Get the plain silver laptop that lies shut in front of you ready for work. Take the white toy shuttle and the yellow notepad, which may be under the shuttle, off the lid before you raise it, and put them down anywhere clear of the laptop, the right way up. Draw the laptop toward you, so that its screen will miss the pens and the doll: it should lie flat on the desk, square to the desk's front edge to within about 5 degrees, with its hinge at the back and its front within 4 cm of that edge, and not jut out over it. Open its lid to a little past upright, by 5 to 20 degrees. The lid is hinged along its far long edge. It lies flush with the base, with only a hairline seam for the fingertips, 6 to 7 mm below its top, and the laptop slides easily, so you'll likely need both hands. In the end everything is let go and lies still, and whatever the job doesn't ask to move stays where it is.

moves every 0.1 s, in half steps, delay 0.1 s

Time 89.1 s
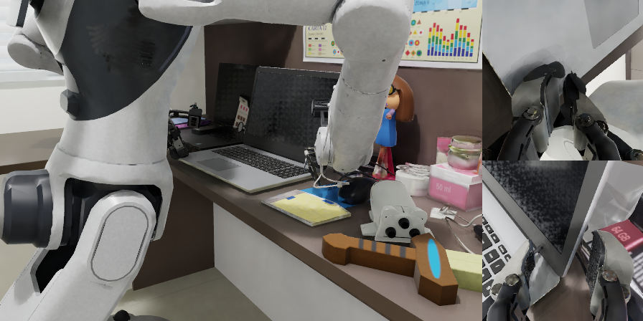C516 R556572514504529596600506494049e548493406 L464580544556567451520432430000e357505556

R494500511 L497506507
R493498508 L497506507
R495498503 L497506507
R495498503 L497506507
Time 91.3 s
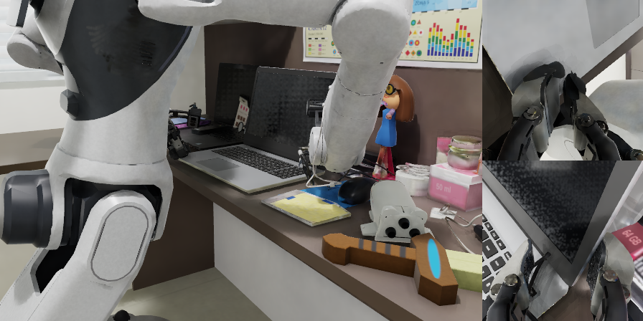C516 R554572516505528596600506493050e548494406 L463580544556567451520432430000e356504556

R479500490 L494504510
R482500494 L495504507
R485500499 L497504507
R486500501 L497504507
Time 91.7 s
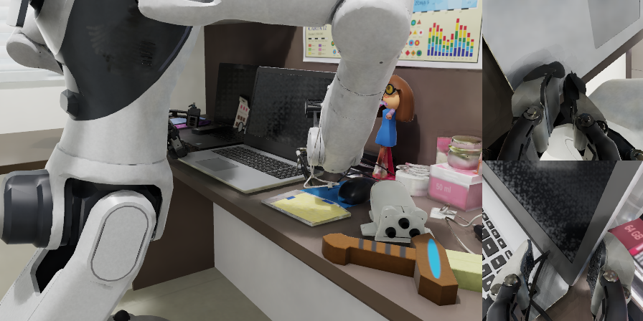C516 R553572514505529596600506493050e547493405 L462580545556567451520432430000e356504556

R486500501 L497504507
R486500501 L497504507
R486500501 L499504504
R488500501 L499504504
R488500501 L499504504
R488500501 L499504506
R488500501 L499504506
R488500501 L497504505
R488500501 L497504505
R488500501 L499504504
R485500495 L497504507
R482500492 L497504507
R482500494 L497504505
R482500494 L497504505
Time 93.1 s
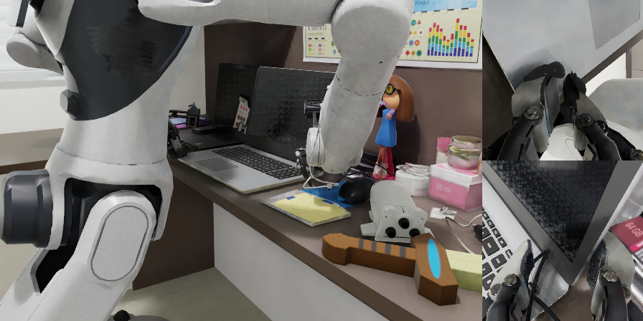C516 R552572513506529596600506493051e547493404 L462580545556567451520432430000e356504556

R480500492 L495504505
R480500492 L495504505
R480500494 L497504505
R480500492 L497504505
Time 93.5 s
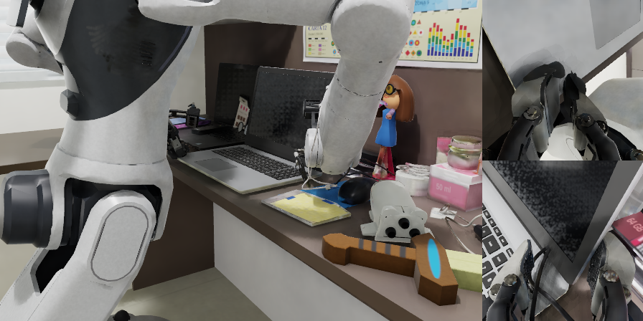C516 R551572512506529596600506492051e547493403 L462580545556567451520432429000e356504556

R481500496 L497504505
R484500500 L497504505
R484500501 L497504505
R484500501 L497504505
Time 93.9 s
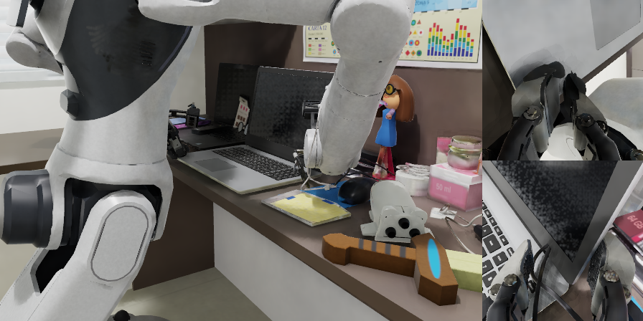C516 R551572511506529596600506492051e547493402 L462580545556567451520432429000e356503556

R484500501 L497504505
R484500501 L497504505
R484500501 L497504505
R484500501 L499504504
R484500501 L499504504
R484500501 L497504505
R484500501 L497504505
R484500501 L499504504
R484500501 L499504504
R502500500 L499504504
R518500500 L497504505
R516490480 L497490505
R514480462 L499476504
R504470444 L496458509
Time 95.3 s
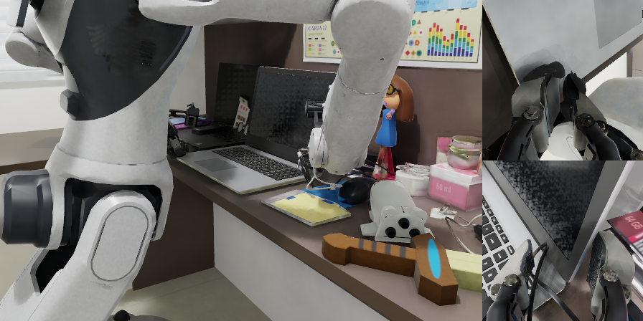C516 R552571509503528596600507495050e546491400 L461579547555568452522433429000e355502556

R499464439 L493446514
R480444437500502500540 L488436527500502498540
R461428437500502500540e432478386 L485426534500502498540
R455422444502502500540e415490384 L486432532502502498540
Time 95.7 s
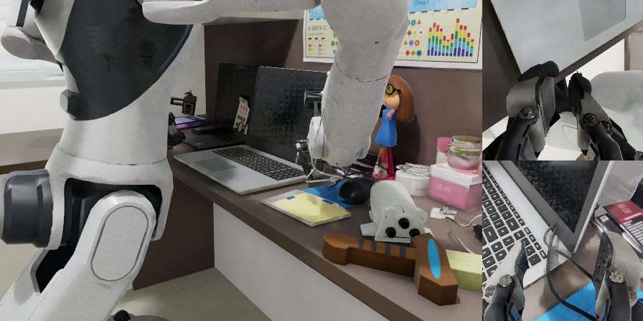C516 R547563497502529596600507496071e540486386 L458569551555568451522432430018e353497554

R463426451502504500539 L489442525502500498540
R482454473502504500527 L496464511501500496540
R500480492502504500514 L502484502501502496540
R508498498 L503494495500502498540
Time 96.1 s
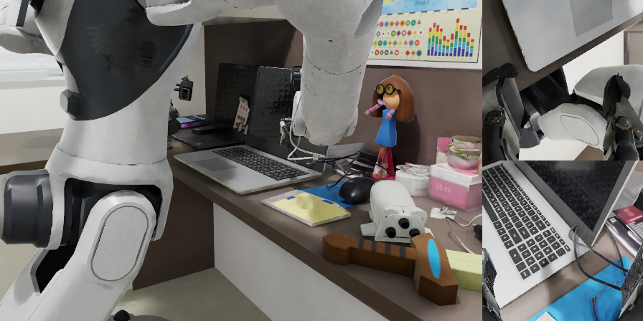C516 R540551489503529596600507495118e526485369 L456561556555568452521433429077e351494552

R506500499 L503494495500502498537
R506502499 L503494495500502498523
R506502499 L505494495500500498509
R506502499 L503496495
